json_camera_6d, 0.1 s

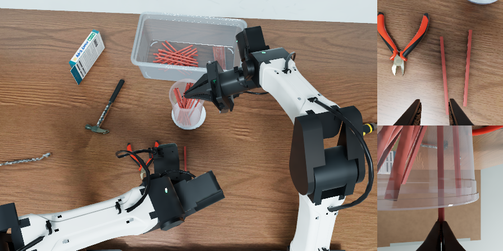R 1 -75 796, -91 23 34, 8 91 -40, 3. L -50 124 771, -10 -16 98, 99 -13 8, 23. Camera 858, 0 -40 -91
{"right": {"position": [0.001, -0.075, 0.796], "rotation": [0.399, 0.339, 0.852, 0.084, 0.912, -0.402], "gripper": 0.003}, "left": {"position": [-0.050, 0.124, 0.771], "rotation": [-0.118, -0.978, -0.173, 0.988, -0.132, 0.075], "gripper": 0.023}}

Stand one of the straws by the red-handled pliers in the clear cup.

{"right": {"position": [0.002, -0.069, 0.802], "rotation": [0.402, 0.347, 0.847, 0.084, 0.908, -0.412], "gripper": 0.000}, "left": {"position": [-0.026, 0.140, 0.786], "rotation": [-0.192, -0.975, -0.109, 0.978, -0.200, 0.067], "gripper": 0.024}}
